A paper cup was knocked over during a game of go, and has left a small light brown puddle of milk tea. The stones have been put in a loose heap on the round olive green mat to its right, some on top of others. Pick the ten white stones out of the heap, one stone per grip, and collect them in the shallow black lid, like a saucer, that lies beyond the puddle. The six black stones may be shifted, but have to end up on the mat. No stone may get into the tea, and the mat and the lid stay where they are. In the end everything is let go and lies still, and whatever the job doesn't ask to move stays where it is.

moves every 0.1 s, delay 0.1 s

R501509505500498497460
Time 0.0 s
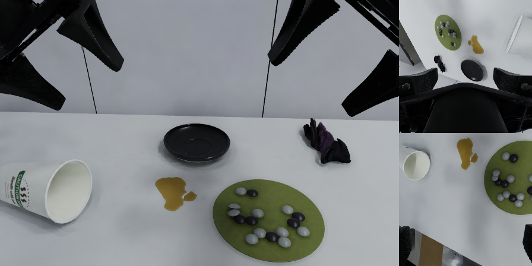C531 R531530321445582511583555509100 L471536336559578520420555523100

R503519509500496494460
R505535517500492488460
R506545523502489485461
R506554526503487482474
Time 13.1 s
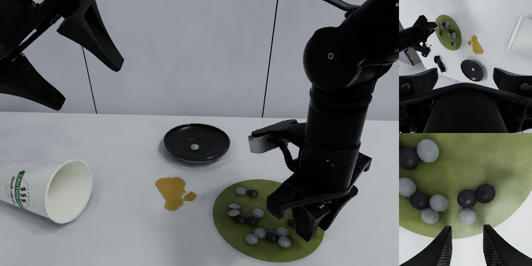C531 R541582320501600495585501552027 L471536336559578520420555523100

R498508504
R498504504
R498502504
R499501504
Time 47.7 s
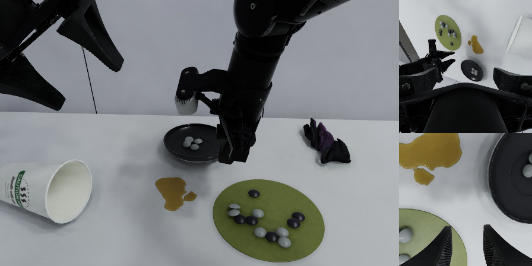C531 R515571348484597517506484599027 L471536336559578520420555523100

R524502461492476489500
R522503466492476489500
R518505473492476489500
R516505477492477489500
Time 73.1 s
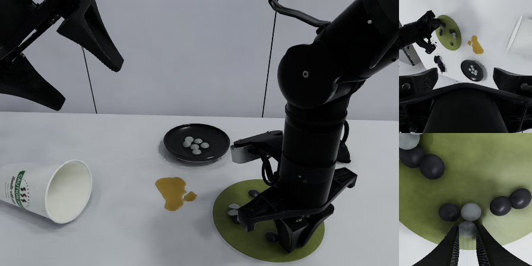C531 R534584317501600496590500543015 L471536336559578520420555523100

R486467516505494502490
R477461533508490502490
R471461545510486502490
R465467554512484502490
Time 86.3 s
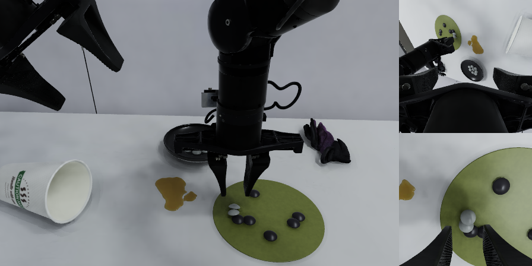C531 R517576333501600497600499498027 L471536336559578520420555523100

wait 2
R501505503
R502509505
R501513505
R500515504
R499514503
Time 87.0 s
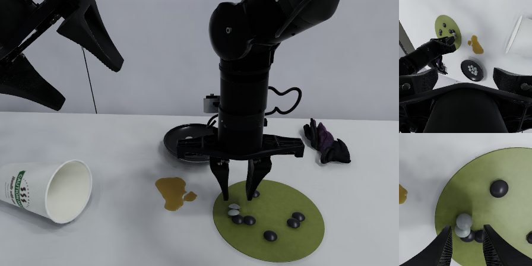C531 R518579334502600496600498497027 L471536336559578520420555523100

R499513503
R500511502
R500510500
R500507499
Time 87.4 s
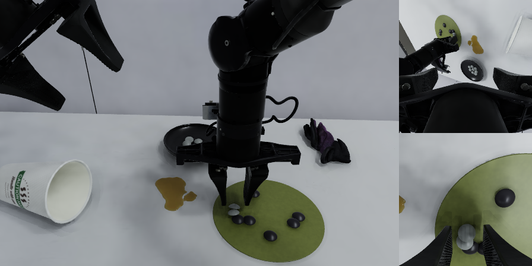C531 R517582335501600497600499497027 L471536336559578520420555523100

R501505499
R501504499
R501503499
R501503499
R501503499
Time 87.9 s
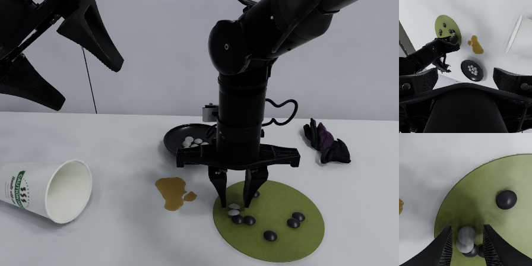C531 R517583335501600497600499497027 L471536336559578520420555523100

R500502500
hold
hold
hold
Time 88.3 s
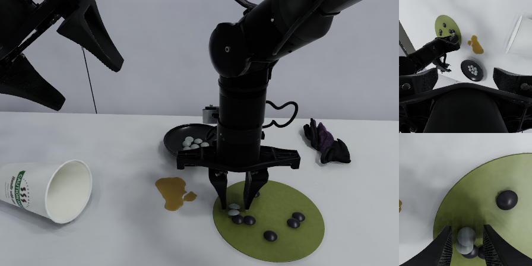C531 R517583334501600497600499498027 L471536336559578520420555523100

R500501499
R500501498
R500501497
R499501497
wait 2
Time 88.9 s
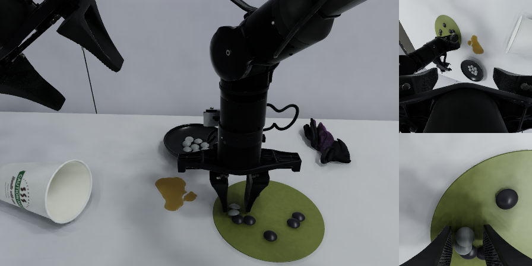C531 R518584334501600497600499498027 L471536336559578520420555523100

hold
hold
R499499500501501500482
R499499500501500500482
R500499499501500500490
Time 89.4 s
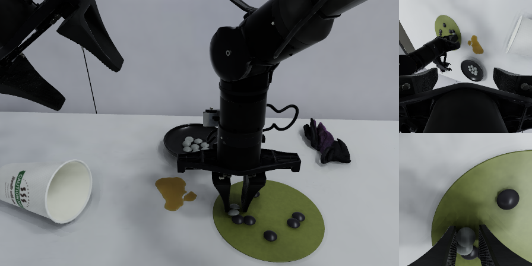C531 R517584334500600497600500498014 L471536336559578520420555523100

R500498499500500500495
R500499499500500500495
R500499499500500499495
R500492500500500500505
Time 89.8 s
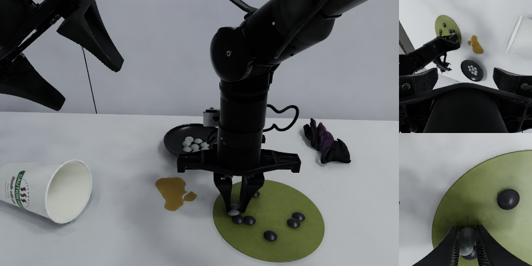C531 R517584334500600497600500497014 L471536336559578520420555523100

R500486500
R500478500
R500472501
R499477502
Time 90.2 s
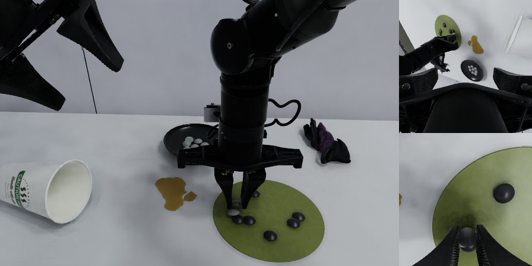C531 R518580333501600497600499497014 L471536336559578520420555523100

R498485503
R498492502
R498494502
R498495502
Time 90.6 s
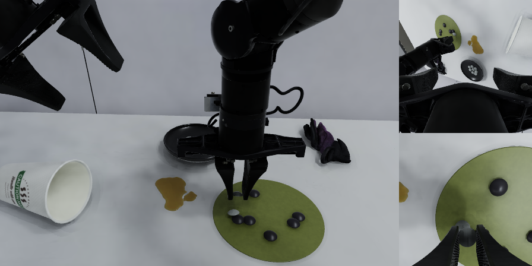C531 R518577333501600497600499497014 L471536336559578520420555523100

R498495502
R498495502
R499496502
R499498501
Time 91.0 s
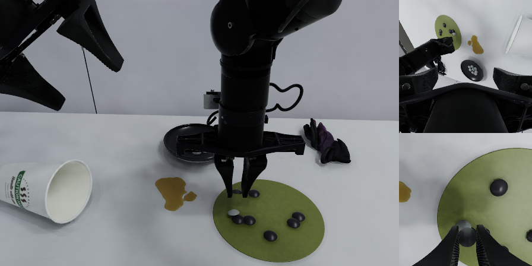C531 R517576334500600497600499497014 L471536336559578520420555523100

hold
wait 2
R498495511503498500500
R496490523505496501500
R493485541510493503500
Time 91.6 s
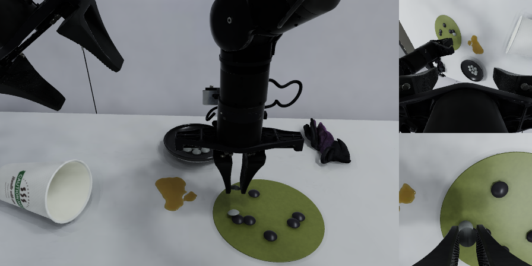C531 R516574337499600500600501498014 L471536336559578520420555523100

R494487554512491503500
R495491564514490502500
R496494571514489502500
R496500570515489502500
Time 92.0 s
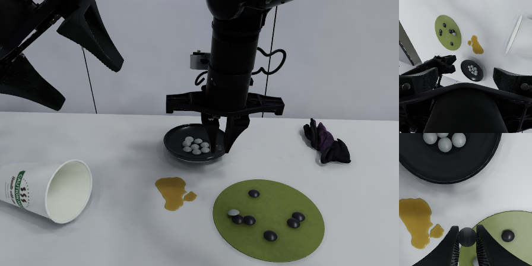C531 R511568353493599514600507507014 L471536336559578520420555523100

R495504568515489502500
R496511558515489502500
R497515551515489502500
R498520539514489502500
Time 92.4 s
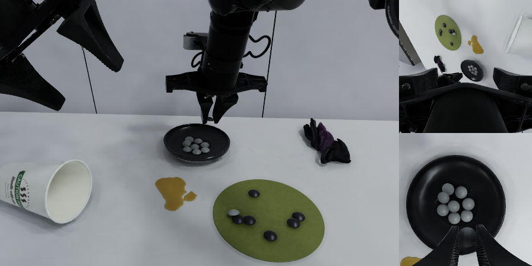C531 R509568375485594529597508522014 L471536336559578520420555523100

R498523532514490503500
R499523520512492503500
R500524511510494502500
R501520505506496502500
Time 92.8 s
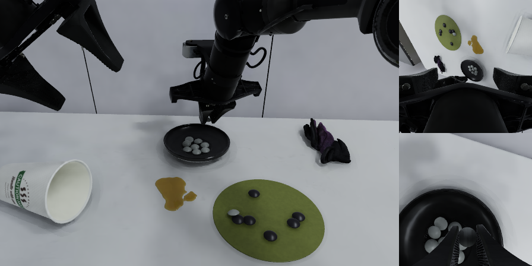C531 R508574382481590539595507531014 L471536336559578520420555523100

R501511505504498502500
R501502506503499501500
R501499506
R502500505
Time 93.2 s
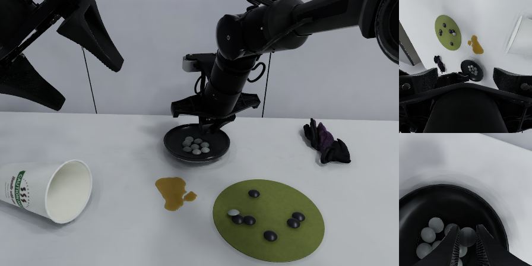C531 R508579382479589540594507534014 L471536336559578520420555523100

R502500505
R502500504
R502500505
R502500504
R501500503
hold
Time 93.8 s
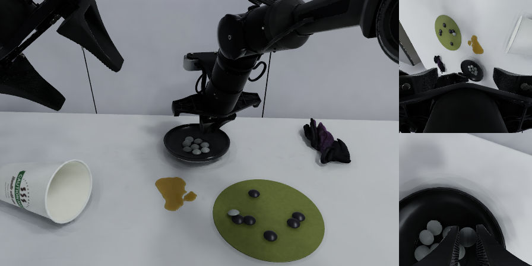C531 R508578383479588542594507534014 L471536336559578520420555523100

hold
hold
hold
R500501500500500500514
R500500500500500500513
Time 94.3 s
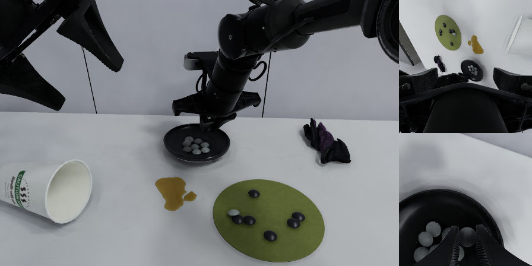C531 R508578383478588542594507534018 L471536336559578520420555523100

R501492494498499499509
R502484489496497497500
R504478471493495495500
R506474455491493493500
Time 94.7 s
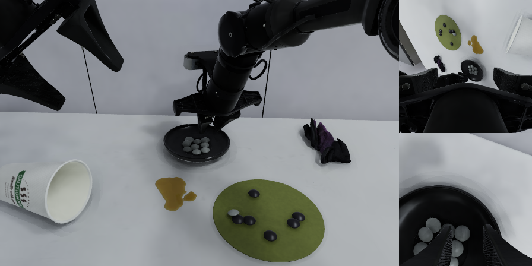C531 R509577381480590540593506535027 L471536336559578520420555523100

R508479437489492492500
R507488425488490492500
R509498420487490491500
R510503422487490491500
